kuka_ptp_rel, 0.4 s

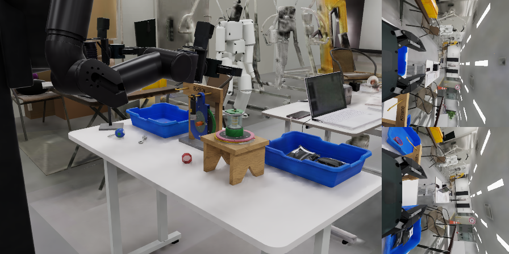R joints 15 -8 2 -121 -11 21 4, 515 -189 343, 96 19 -20, 17 -98 -8, 87. L joints 21 4 6 -122 8 8 -3, 494 275 376, 100 1 -5, 1 -100 4, 76. Camera -436 -1059 540, 64 71 -30, 75 -67 -1

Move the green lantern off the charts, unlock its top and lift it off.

R: PTP_REL {A1 -7.35, A2 -8.83, A3 -2.97, A4 -11.35, A5 -8.87, A6 33.15, A7 -2.01}
R: GRIP(86.0)
L: PTP_REL {A1 4.69, A2 7.86, A3 0.54, A4 -15.49, A5 8.77, A6 27.24, A7 7.60}
L: GRIP(74.0)
